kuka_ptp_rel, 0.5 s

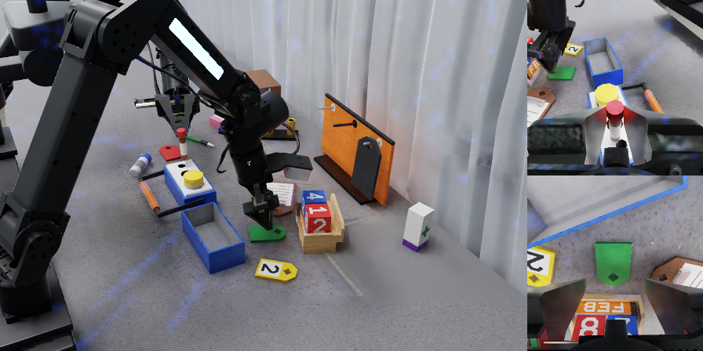R joints 17 121 74 -29 10 39, 405 -155 47, 23 -9 -97, 39 92 1, 66. L joints -5 129 86 -65 56 -64, 340 75 131, -26 -81 -52, -94 33 -4, 16. Camera 23 -833 611, 41 74 -53, 87 -49 0

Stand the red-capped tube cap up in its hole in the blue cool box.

R: PTP_REL {A1 -0.02, A2 -0.09, A3 -0.07, A4 0.08, A5 -0.47, A6 -0.15}
R: GRIP(67.2)
L: PTP_REL {A1 0.18, A2 0.57, A3 -0.41, A4 0.91, A5 -0.13, A6 0.27}
L: GRIP(2.2)
